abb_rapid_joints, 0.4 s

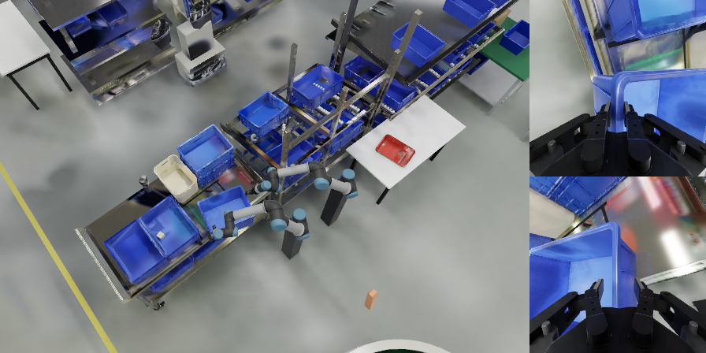R joints -123 -42 54 -133 -100 77, 425 507 762, 43 33 -84, -29 -83 -47, 47. L joints -121 -58 77 -117 -113 -16, 342 938 734, 40 -10 -91, 87 -26 41, 17. Camera -705 1328 3835, 34 -30 -89, -65 -76 1
T_ROB_R: MoveAbsJ [-123.4,-42.3,54.3,-133.1,-100.2,77.0], vmax, fine, tool0;
T_ROB_R: g_MoveTo 46.7;
T_ROB_L: MoveAbsJ [-121.1,-58.0,77.4,-116.6,-113.0,-16.3], vmax, fine, tool0;
T_ROB_L: g_MoveTo 17.4;

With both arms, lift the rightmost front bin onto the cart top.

T_ROB_R: MoveAbsJ [-123.1,-43.2,55.0,-132.6,-100.3,77.1], vmax, fine, tool0;
T_ROB_R: g_MoveTo 46.4;
T_ROB_L: g_MoveTo 0.2;
